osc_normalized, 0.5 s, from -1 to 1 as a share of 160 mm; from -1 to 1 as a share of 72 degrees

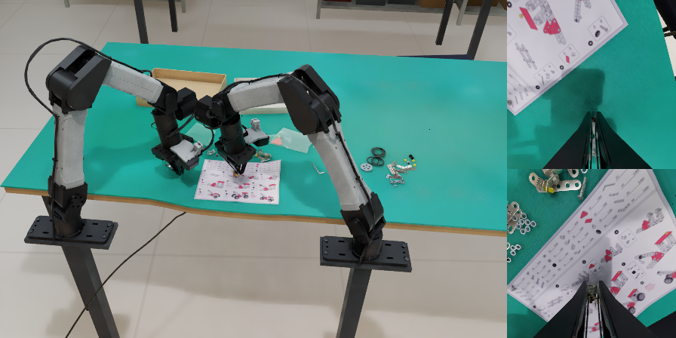R 251 -30 39, 15 -10 -98, -69 -73 -3, 14. L 242 138 27, -9 -16 -98, -79 61 -2, 7. Camera -774 -169 927, 75 7 -65, 9 -100 0

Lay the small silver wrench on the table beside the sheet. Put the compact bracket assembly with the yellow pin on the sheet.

[0.001, 0.002, 0.001, 0.001, -0.002, 0.000, 0.23, -0.002, 0.000, -0.003, 0.002, -0.001, 0.001, 0.47]
